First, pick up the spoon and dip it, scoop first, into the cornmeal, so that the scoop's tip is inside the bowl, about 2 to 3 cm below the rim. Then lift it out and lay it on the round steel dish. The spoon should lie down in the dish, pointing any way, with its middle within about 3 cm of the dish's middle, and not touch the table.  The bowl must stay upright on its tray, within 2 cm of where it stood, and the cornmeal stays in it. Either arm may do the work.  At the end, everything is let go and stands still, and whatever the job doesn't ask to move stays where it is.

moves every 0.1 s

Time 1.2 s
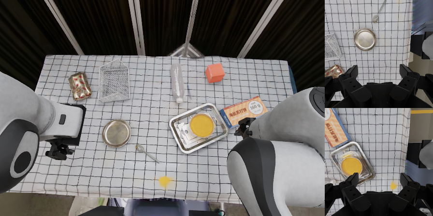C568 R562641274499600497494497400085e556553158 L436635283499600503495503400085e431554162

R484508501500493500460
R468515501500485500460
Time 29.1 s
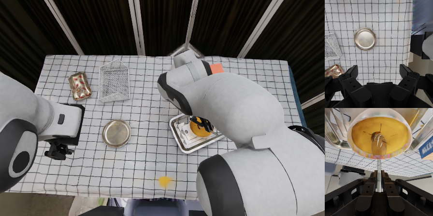C568 R554684302539563433586501551008e543571251 L435635283500600503495503400085e431554162

R466444482505498502492 L468500492
R446450483508496504492 L462500489
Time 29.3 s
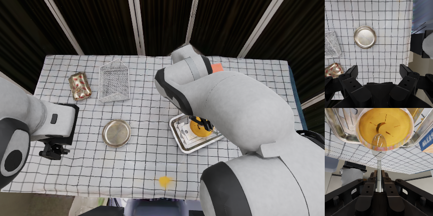C568 R550677302539564434585501552008e543568248 L431635283500600503496503400085e431554162

R430466483513494507492 L459500487
R423480480515493510492 L459500485
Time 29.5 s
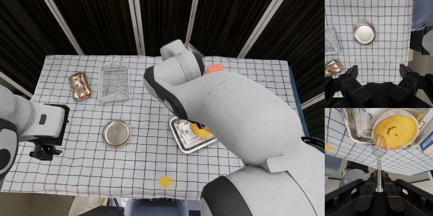C568 R540672302540569440583500556008e542565244 L425635282501600502496502400085e431554162

R421493479517493512492 L462499484
R423500480518493514492 L466499484
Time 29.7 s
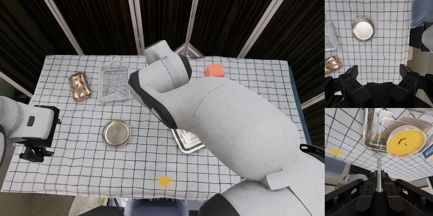C568 R527671302540575448580500560008e540562240 L420635281501600502496502400085e431554161

R426504482517493515492 L473499486
R428506483517493515492 L479499488
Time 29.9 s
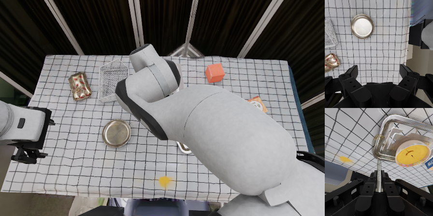C568 R515673302537582456576500564008e538561237 L416635280501600503496503400085e432555160

R429507485516493516492 L487500490
R429509486516493516492 L492500491
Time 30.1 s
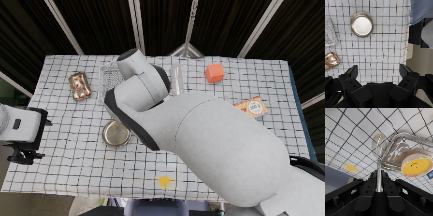C568 R504675302533587465573500568008e537560235 L415635280501600503496503400085e432555160

R429511488516494516492 L495500492
R430512489515494517492 L495500492
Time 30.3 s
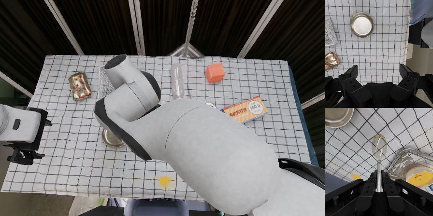C568 R493678302528592473569500572008e535560234 L415635280501600503496503400085e432555160

R431515490514494517492 L495500492
R432518491513494516492 L495500492
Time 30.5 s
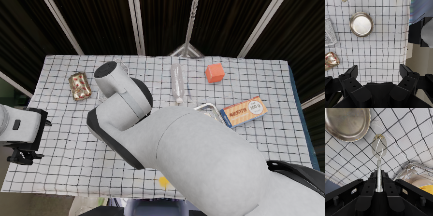C568 R482681303522596481566500575008e534560233 L414635279500600502496502400085e432555160

R433522492510496513492 L496500493
R433527494508497511492 L498499495
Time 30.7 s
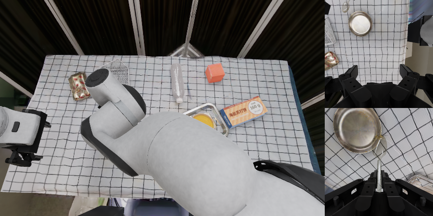C568 R472684302516598487563500577008e531561234 L414635278499600502495502400085e432556159

R440530496505499508492 L499499497
R445530499504500505492
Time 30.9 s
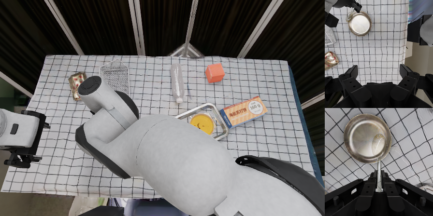C568 R466687301513599489562500578008e529563235 L414635278499600503495503400085e432556158

R455529502502501503492
R463528505502501501492
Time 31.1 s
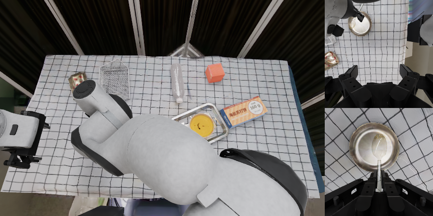C568 R458693301511599489562502578008e525567239 L414635277499600503494503400085e432556157

R473525505503501501492 L500501502
R480523505503501501492 L500501502
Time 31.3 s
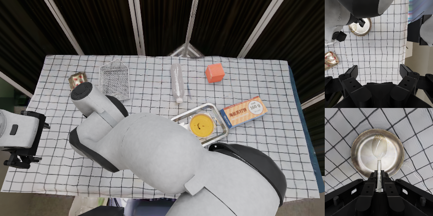C568 R454698301511599488562502578008e522571241 L414635277499600503494503400085e432556157

R487518504503501501492 L500501502
R491514503504501500492 L500501502
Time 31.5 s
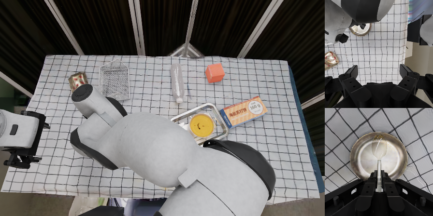C568 R453702301511599488562503578008e521574243 L414635277499600503494503400085e432556157

R493510503504501500492 L500501502
R494508502504501500492 L500501502
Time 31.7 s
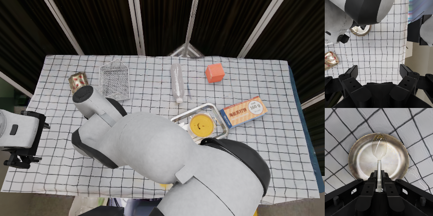C568 R452704301511599488563503578008e520575244 L414635277499600503494503400085e432556157

R495505502504501500492 L500501502
R495504502504501500492 L500501502
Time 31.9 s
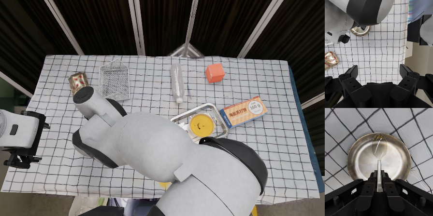C568 R452705301511599488563503578008e520576245 L414635277499600503494503400085e432556157

R496504502504500500492 L500501502
R496505502504500500492 L500501502
